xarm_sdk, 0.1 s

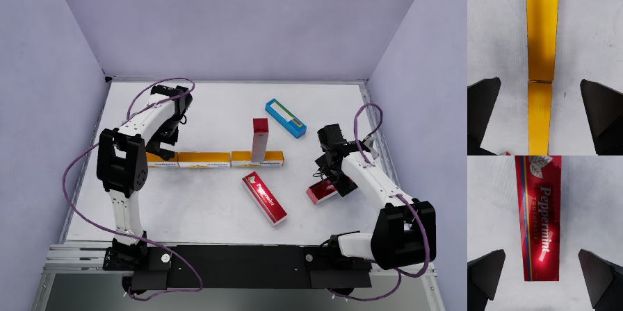R 237 -323 100, 23 -45 -86, -89 -46 0, 91. L 355 246 119, -1 49 -87, 100 0 -1, 91. Camera -160 6 960, 49 1 -87, 0 -100 -1
right.set_servo_cartesian([237.4, -323.4, 100.0, -180.0, -30.6, -62.8])
right.set_gripper_position(849)
left.set_servo_cartesian([355.0, 245.7, 118.7, -179.5, -29.1, 89.9])
left.set_gripper_position(843)

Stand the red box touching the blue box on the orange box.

right.set_servo_cartesian([237.7, -323.8, 96.6, -179.8, -30.5, -62.9])
right.set_gripper_position(847)
left.set_servo_cartesian([355.1, 245.6, 119.0, -179.4, -29.1, 90.0])
left.set_gripper_position(848)
